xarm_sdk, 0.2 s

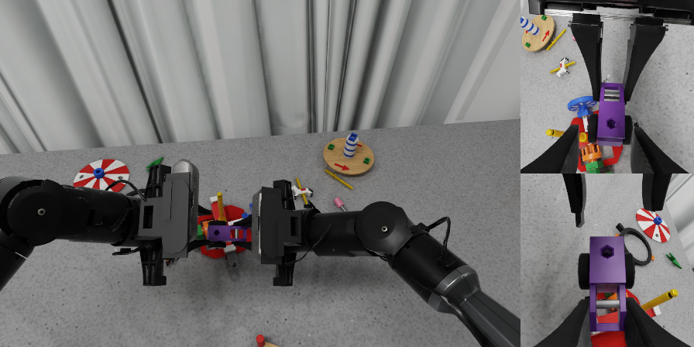R 305 -35 174, 36 76 -53, 88 -10 46, 21. L 290 23 224, 32 -64 -70, -88 8 -47, 33. Camera 2 -30 654, 66 -7 -75, -10 -99 0
right.set_servo_cartesian([305.4, -35.4, 174.0, 139.3, -45.2, 114.9])
right.set_gripper_position(182)
left.set_servo_cartesian([290.5, 22.8, 223.8, -145.9, -32.6, -115.2])
left.set_gripper_position(278)

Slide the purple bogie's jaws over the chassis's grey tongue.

right.set_servo_cartesian([308.3, -67.6, 161.5, 150.4, -46.9, 99.0])
right.set_gripper_position(0)
left.set_servo_cartesian([289.9, 26.1, 219.5, -147.6, -32.7, -113.6])
left.set_gripper_position(276)
